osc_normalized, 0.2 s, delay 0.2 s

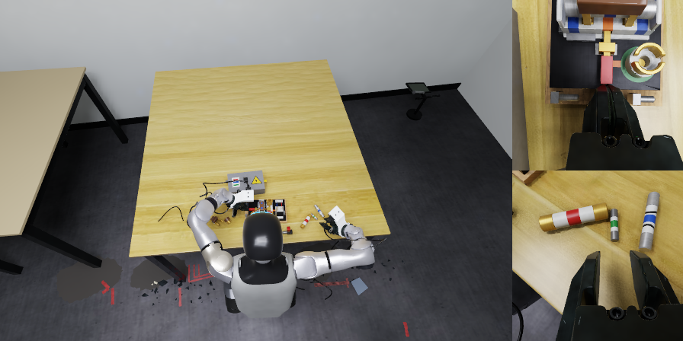R 238 -280 38, 58 51 -63, 65 -76 -1, 25. L 313 59 32, -1 -56 -83, -100 2 0, 0. Camera -199 20 1181, 53 -1 -85, -3 -100 -1

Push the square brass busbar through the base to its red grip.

[0.000, 0.000, 0.000, 0.000, 0.000, 0.000, 0.38, 0.000, 0.006, -0.001, 0.000, 0.000, 0.000, 1.00]
